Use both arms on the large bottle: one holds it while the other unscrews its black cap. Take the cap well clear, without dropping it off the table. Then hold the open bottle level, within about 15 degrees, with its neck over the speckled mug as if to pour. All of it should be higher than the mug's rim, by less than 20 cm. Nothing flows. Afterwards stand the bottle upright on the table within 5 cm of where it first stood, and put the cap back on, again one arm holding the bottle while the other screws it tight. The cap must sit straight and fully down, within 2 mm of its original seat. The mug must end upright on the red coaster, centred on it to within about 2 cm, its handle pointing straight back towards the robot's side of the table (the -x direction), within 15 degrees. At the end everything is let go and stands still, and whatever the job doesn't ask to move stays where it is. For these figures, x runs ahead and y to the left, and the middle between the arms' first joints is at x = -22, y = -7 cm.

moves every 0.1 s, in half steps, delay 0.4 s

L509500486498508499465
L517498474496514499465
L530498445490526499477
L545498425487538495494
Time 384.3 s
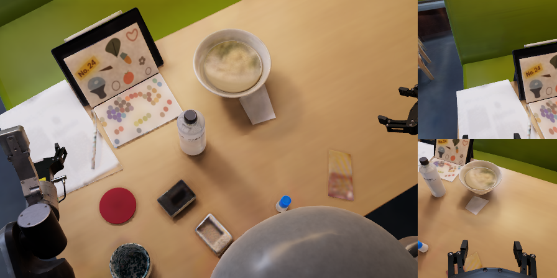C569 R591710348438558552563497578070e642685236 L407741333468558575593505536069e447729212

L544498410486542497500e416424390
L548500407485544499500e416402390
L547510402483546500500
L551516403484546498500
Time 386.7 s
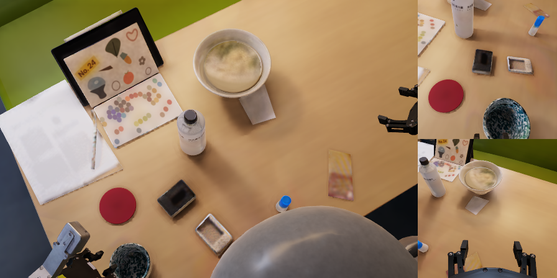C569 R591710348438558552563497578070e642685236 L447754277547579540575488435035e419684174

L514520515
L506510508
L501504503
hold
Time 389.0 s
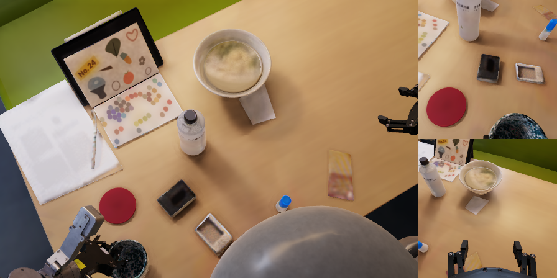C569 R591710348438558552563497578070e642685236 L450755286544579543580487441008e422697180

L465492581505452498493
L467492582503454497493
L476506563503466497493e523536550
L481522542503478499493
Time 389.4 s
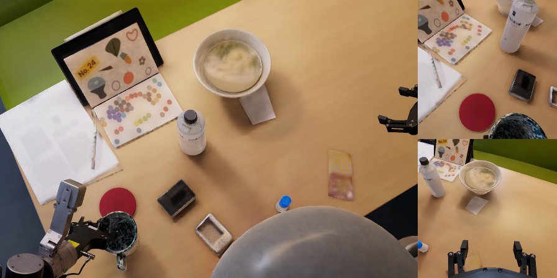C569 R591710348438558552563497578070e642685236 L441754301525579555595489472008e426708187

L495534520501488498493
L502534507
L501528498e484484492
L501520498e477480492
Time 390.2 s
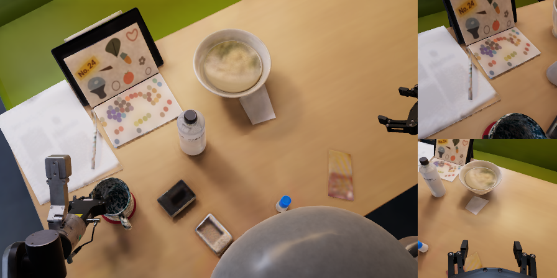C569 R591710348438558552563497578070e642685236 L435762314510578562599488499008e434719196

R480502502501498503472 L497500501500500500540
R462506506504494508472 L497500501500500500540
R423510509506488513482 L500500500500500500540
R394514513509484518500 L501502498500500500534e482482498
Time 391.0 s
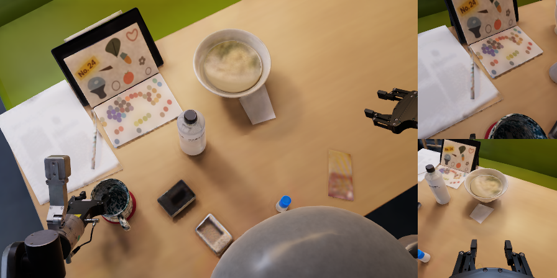C569 R577712351430550550558498582042e643689242 L435762314511577562599487499059e432718196

R373516506505484515500 L586454528534506501500e509500475
R373518504503488510500 L610472543542506502500e518510479
R374516498501492503500 L628494541540510499500
R374516492499494496500 L632494546543510498500
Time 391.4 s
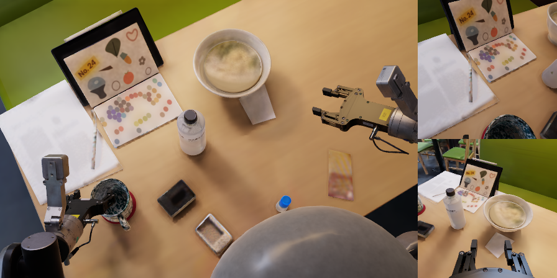C569 R551716354417535543546500589042e643695255 L439751314510574567599490497068e431716194

R374516477491502482500 L630508546541510497500
R376516471488508473500 L626522546539508497500
R388500469492506474500e408570612 L608538538533506497500
R400492476492508474500e370604586 L593546531527506497500
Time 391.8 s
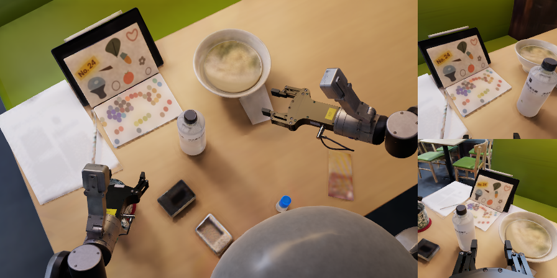C569 R526721354415533540543501590042e641700275 L461745325512547587599496489068e437721192

R418478480496506488500 L560538521518504498500
R441478488499502496500 L540526514511502498500
R472492494e467512522 L514512507
R488492498e495492515 L504506501
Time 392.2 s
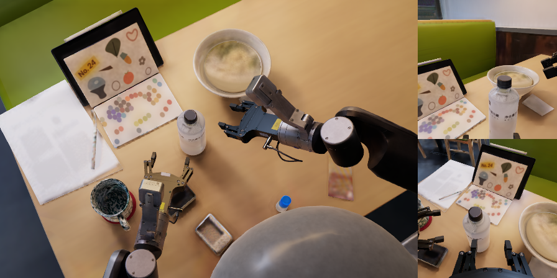C569 R506728349430557542552500585042e629707295 L483750334517522596598501483068e447728195

R501498504
hold
hold
hold
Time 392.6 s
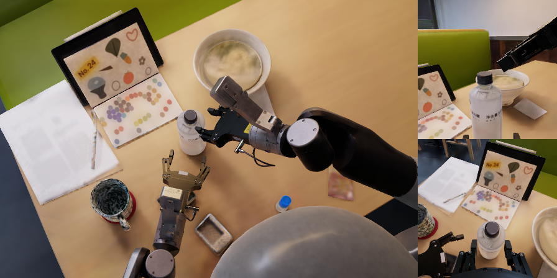C569 R499726347431559543553500585042e615716302 L488754336519517597598502481068e451730198

hold
hold
L501498515
L499498532
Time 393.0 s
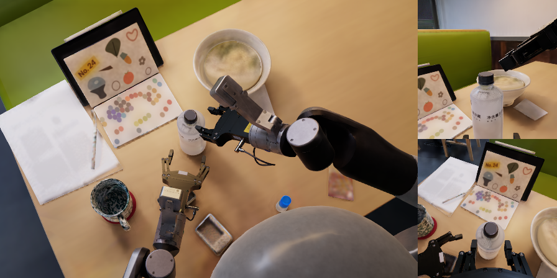C569 R499726347431559543553499585042e616716302 L488753336518517597598501482068e451730199

L505496546
L507496551499500497500
L509494546
L508494537
L508498532
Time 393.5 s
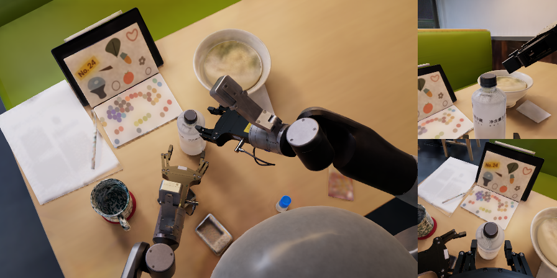C569 R499726347431559543553499585042e616716302 L487754341518517597598501482068e452731203

L508500530
L508498526
L508498524
L505498515
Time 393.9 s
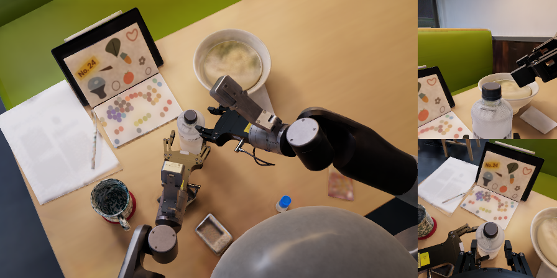C569 R499726347431559543553499585042e616716302 L489753349518518597598500482068e454732210

L502498505
hold
hold
R492506504498506499500 L502500501500500500460
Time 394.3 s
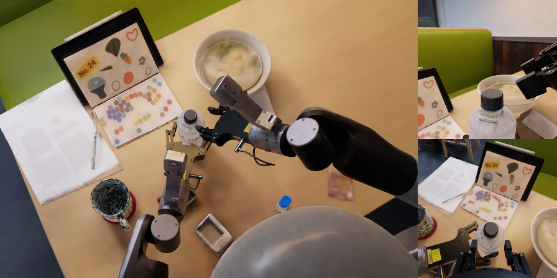C569 R499726347431559543553499585042e616716302 L490753354518517597598500482068e455733214

R485512507496514499500 L502500501500500500460
R470518506494520498500e440532509 L500500500500500500460
R463524510495526496500e426530512 L500500500500500500460
R463522515497522497500 L500500500500500500460
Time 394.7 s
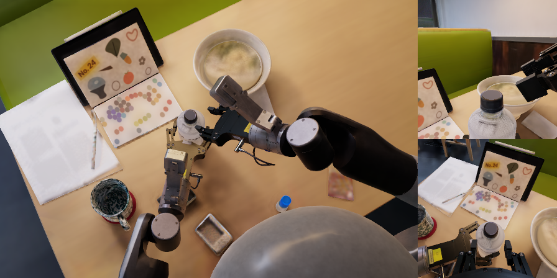C569 R499726348433559545555499584042e613717302 L490753354518517597598500482064e456733215

R464520513496516499500
R476520515496514499500e465502515
R481518512496510499500e478492520
R493508513
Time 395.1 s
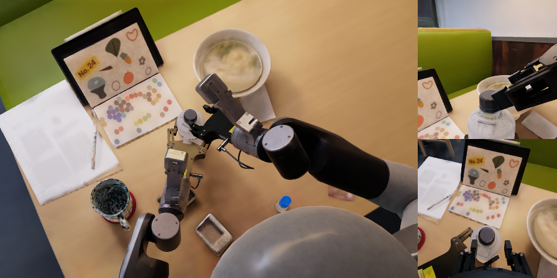C569 R493731351443563554568499573042e602723303 L490753354518517597598500482064e456733215

R495500502
hold
hold
R501502498500500500460
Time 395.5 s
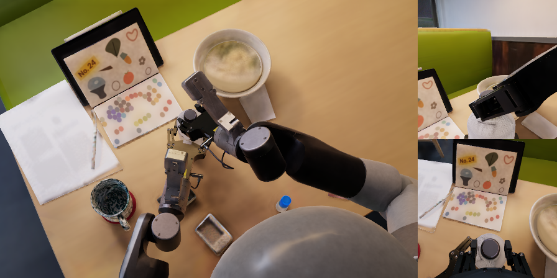C569 R490735354449564557574500567042e595724305 L490753354518517597598500482064e456733215

R501502498500500500460
R500500500500500500472
R500500500500500500472
R500500500500500500472
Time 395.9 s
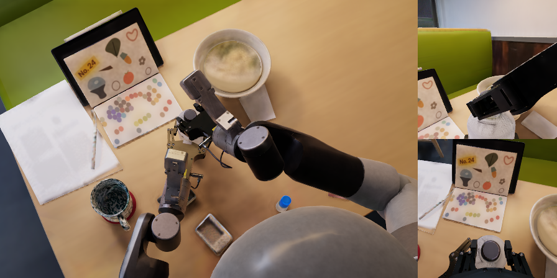C569 R489734354449564557574500567028e595724305 L490753354518517597598500482064e456733215

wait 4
R500500500500492500490
R501500498500486500490
R501500498500472500490
R499500497500460500490e569430545
R501500498500458500490e568418549
R503500499501456498490
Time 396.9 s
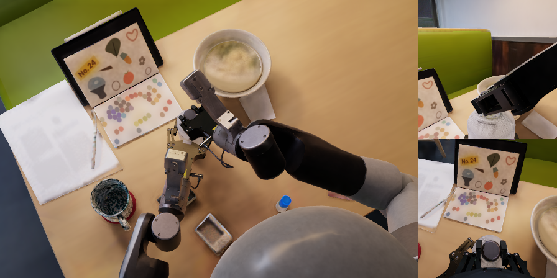C569 R489734354446564554571500571028e599721307 L490753354518518597598500482064e456733215

R503500499501456498490
R503500499501458498490
R503500499500458500490
R501500498500456500490
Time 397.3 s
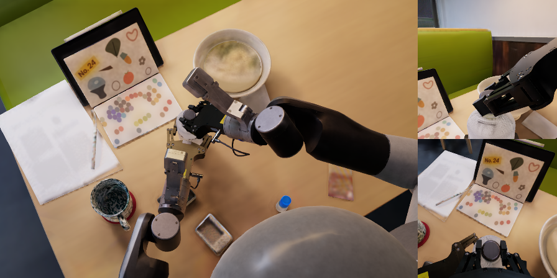C569 R489734353431564535546500589028e609709314 L490753354518517597598500482064e456733215

R501500498499458497490
R501500498499458497490
R501500498500456500490
R501500498500458500490
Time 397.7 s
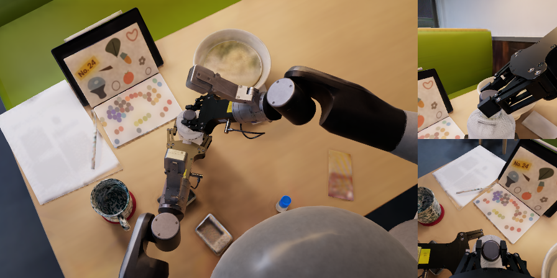C569 R489734353424563512514499599028e613698320 L490753354518517597598500482064e456733215

R499498497498458499490
R499498497498456499490
R497496497500460500490
R497496497500464500490
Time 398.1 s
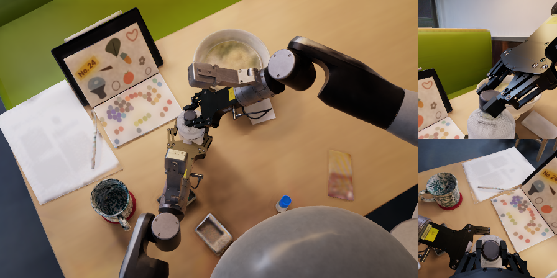C569 R489734352424564487482499598028e609692325 L490753354518517597598500482064e456733215

R497496497500472500490
R496494499501480498490
R496482499500490500490
R496470499
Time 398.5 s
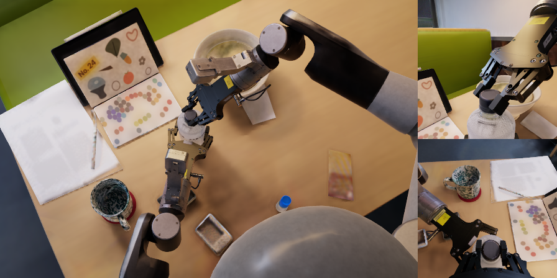C569 R489734352431564465454500589028e601690329 L490753354518517597598500481064e456733215

R501460498
R504454499e508468507
R533454507e529462502
R560456515
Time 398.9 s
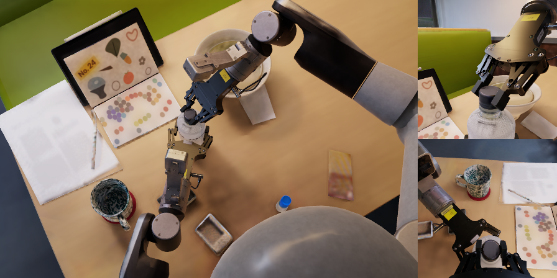C569 R489732352435564459447500585028e596688331 L490753354518517597598500482064e456733215

R588452516
R604446517
R597450519
R581458516
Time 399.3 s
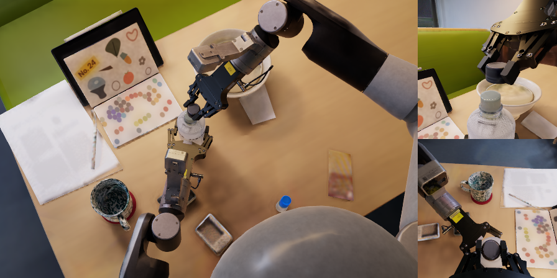C569 R495723352435564459446500584028e602682331 L490753354518517597598500482064e456733215

R558472510
R540480512
R518488504
R507494505
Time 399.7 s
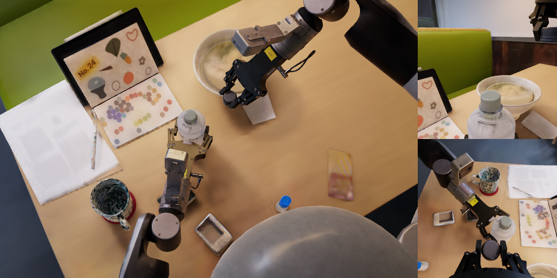C569 R514713354435563458446501584028e613676327 L490753354518518597598500482064e456733215

hold
hold
hold
hold
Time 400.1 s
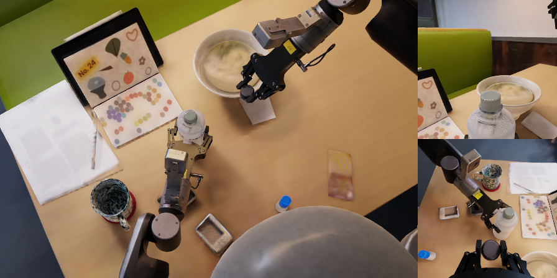C569 R519711355435564459447500585028e617670325 L490753354518518597598500482064e456733215

L500480500
L500460500
L483432494505500510490
L468412489510500520490
L438422478512500538490
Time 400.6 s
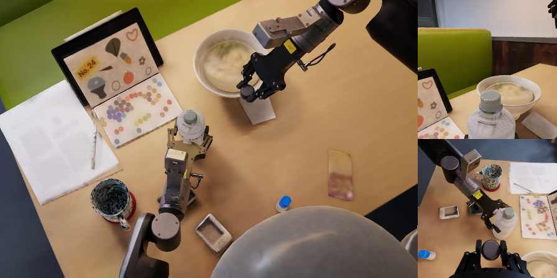C569 R519711355435564459447500585028e617669325 L490753354518519597598500482064e455732214

L424440469514502551490
L415456464512502555490
L418458463512502555490
L419464459512502555490
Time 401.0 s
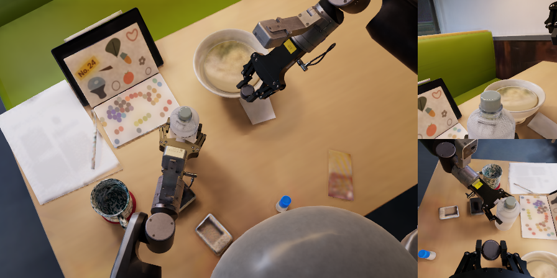C569 R519711355435564459447500585028e617669325 L483741351515518597597517482064e448729211

L420470455512502555490
L421478453512502555490
L422482451512502555490
L425490448512502555490
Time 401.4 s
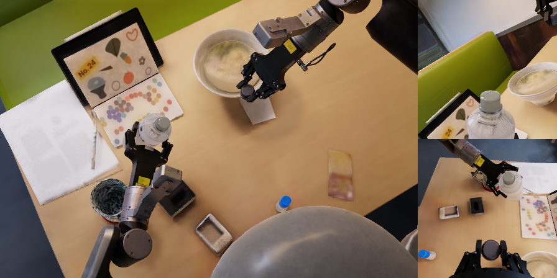C569 R519711355435564459447500585028e617669325 L464734343508516598582556485064e434720203

L426496446511500555490
L424502444509500554490
L424504444511500555490
L432506451509500548490
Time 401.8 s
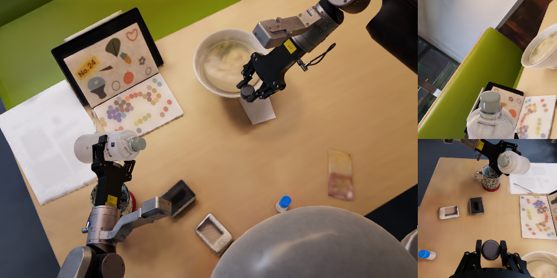C569 R519711355435564459447500585028e617669325 L447731333503509600551585491064e424708193

L443506457505500540490
L461502472505500527490
L474500483504500518490
L493498491502502507490
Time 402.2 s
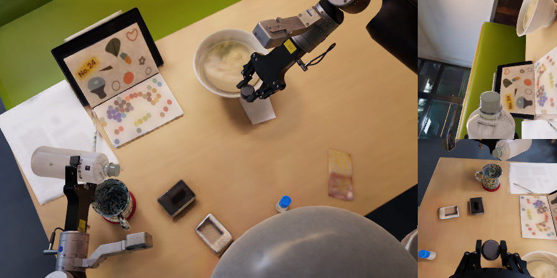C569 R519711355435564459447500585028e617669325 L431732322501502600515599498064e419698186

L499496497
L502494501
L502494501
L502494501
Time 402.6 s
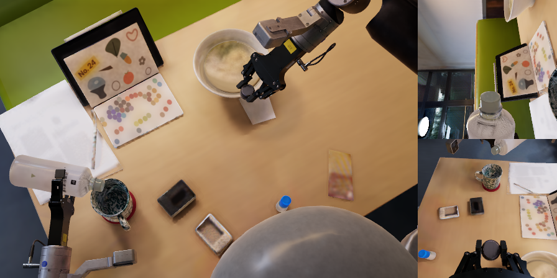C569 R519711355435564459447500585028e617669325 L425733317501501600500600499064e418693183

L502494501
L502494501
L504496501
L502496501
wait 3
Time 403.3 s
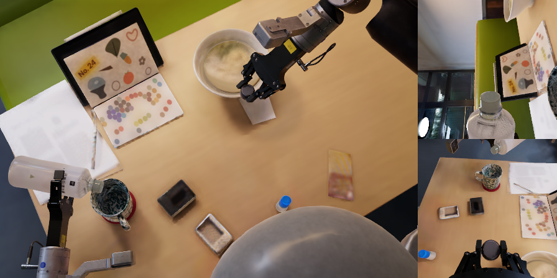C569 R519711355435564459447500585028e617669325 L425732317501500600500600499064e418693183

hold
L512500508498500493490
L524500517497500484490
L548496534494500468490
L564494546492500455490
L577486552494500449490
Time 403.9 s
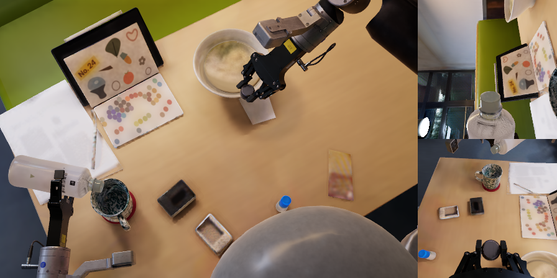C569 R519711355435564459447500585028e617669325 L426732318501501600502600499064e418694184

Re500482500 L578486555493500447490
Re500480500 L580488556493502447490
R501498503 L580488556493502447490
L583494553493500447490
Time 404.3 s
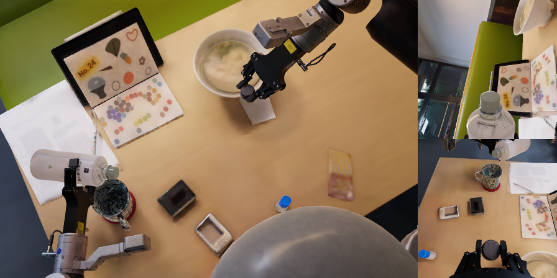C569 R519711355435564459447500585028e617669325 L437733326501507600532594493064e421701188

L586496551493500447490
L587506548491502446490
L583510546491500446490
Re497482501 L587518543491500446490
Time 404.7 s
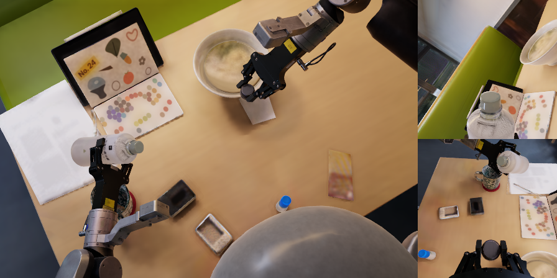C569 R519711355435564459447500585028e617667325 L454732336504513599566574488064e427712197

Re497482501 L590524540492502444490
R486508504 L590532538491502446490
R470520502 L589532537491500446490
R442544501 L568544528494500458490
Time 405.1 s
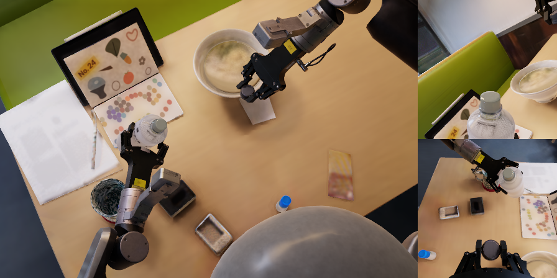C569 R519711355435563459447500585028e617667326 L471735346510516598590541484064e438723206

R421562502 L548552519497500471490
R421564496 L525556507496502486490
R431556497 L517548500
R452540498 L507532498
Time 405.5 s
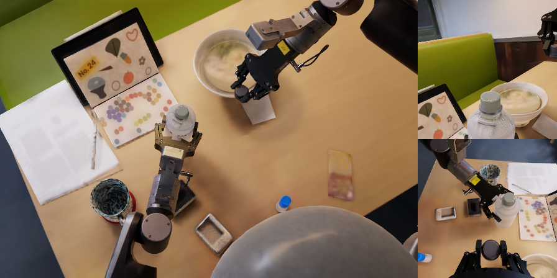C569 R513715357434564460447498585028e612667328 L487742353516517597598506482064e450730213

R469528498 L511520498
R487514500 L511508500e513504498
R498506499 L511504500
L507504498
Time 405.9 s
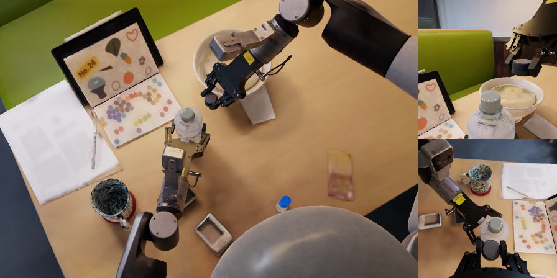C569 R498725356435564459447499585028e603670333 L489752354517518597598500483064e455732215

L507504498
L507504498
L507504498
L505502498
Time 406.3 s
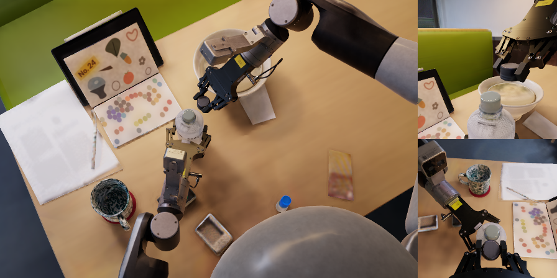C569 R497726356435564459447499585028e600670333 L489753354517518597598500482064e456733215

L505502498
L503502497
L503502499
hold
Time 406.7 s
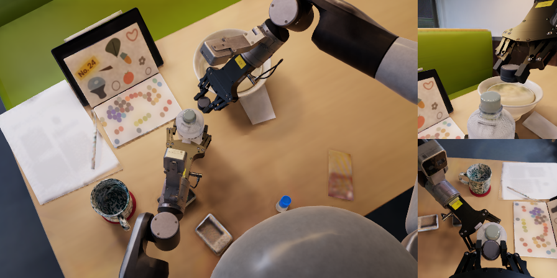C569 R497727356435564459447500585028e600670333 L490753354518517597598500482064e456733215

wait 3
R484502492
R470504483
R464506475
R464506475
R476508483
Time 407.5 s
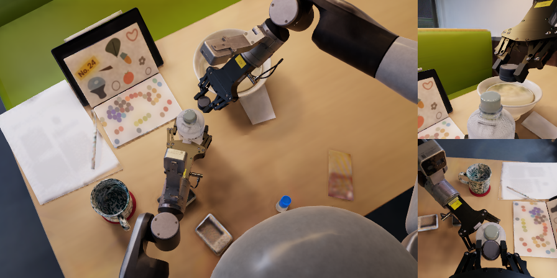C569 R496727356434564460447499585028e599670334 L490753354518517597598500482064e456733215

R491510490
R499514497
R500516500
R501518498
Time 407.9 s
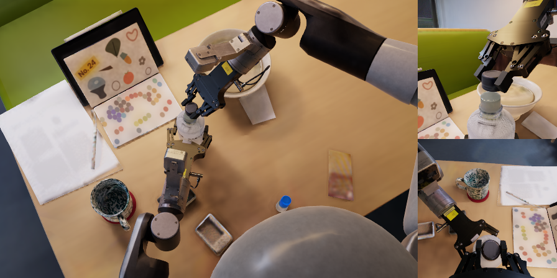C569 R489728352435564459447499585028e596670334 L490753354518517597598500482064e456733215

R501518498
R501512498
R501506498
hold
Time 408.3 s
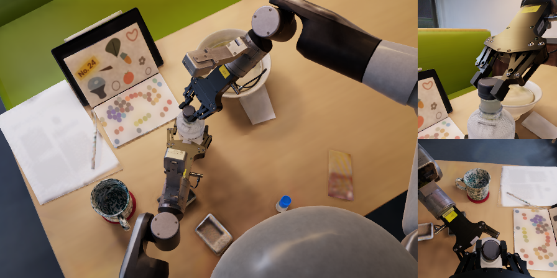C569 R489730352435564459447499585028e596671335 L490753354518517597598500482064e456733215

hold
R500508500
R501516498
R500514500501506498490
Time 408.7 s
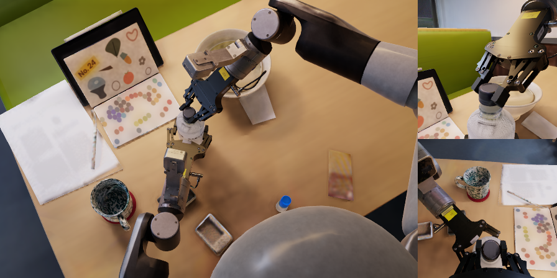C569 R489732352435564459447500585028e595672335 L490753354518517597598500482064e456733215

R500510500501512498490
R500504500500520500490
R500504500500526500490
R500504500500526500490
R500504500500526500490
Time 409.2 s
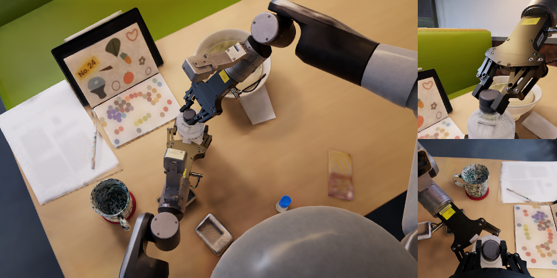C569 R489734352434565462450500587028e597672334 L490753354518517597598500482064e456733215

R500504500500528500490
R502502501500528500490
R502502501500528500490
R502502501500528500490
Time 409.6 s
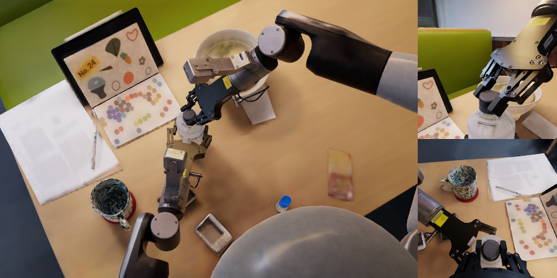C569 R489734352428565476468500595028e604672332 L490753354518518597598500482064e456733215

R502502501502534501490
R502502501502542501490e527524482
R502502501500544500490e522528485
R502502501500542500490
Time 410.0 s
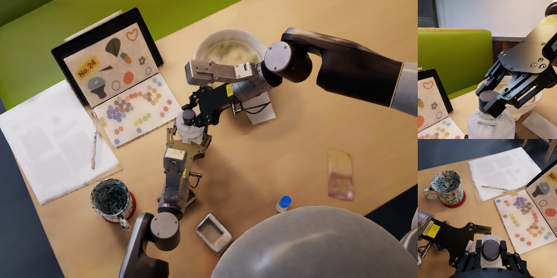C569 R488734353424565491489500599028e610674329 L490753354518517597598500482064e456733215

R502500501500542500490
R502500501500544500490
R502500501500544500490
R502500501502542501490
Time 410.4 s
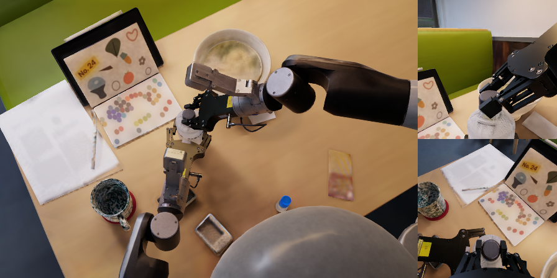C569 R488734353425564516521500598028e614677327 L489753354518517597598500482064e456733215

R500500500502542501490e466546505
R500500500500542500490e456552506
R500500500500538500490
R498500499500534500490
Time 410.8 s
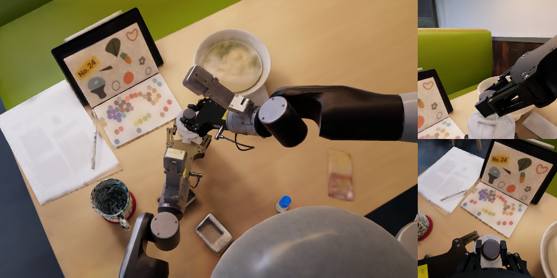C569 R489734354435564540552500585028e611682327 L490753354518517597598500482064e456733215

R498500499500522500490
R498500499500514500490
R497500501499506502490
hold
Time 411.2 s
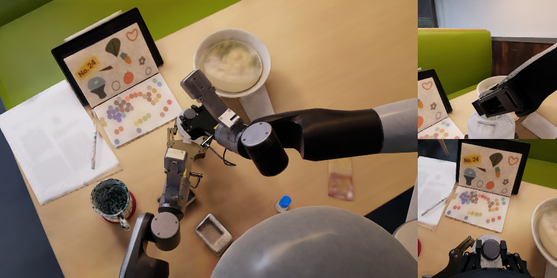C569 R490734354450565557575499567028e603689328 L490753354518517597598500481064e456733215

hold
hold
R500498500500500500528 L500500500499500502514
R500498500500500500528 L500500500499500502506
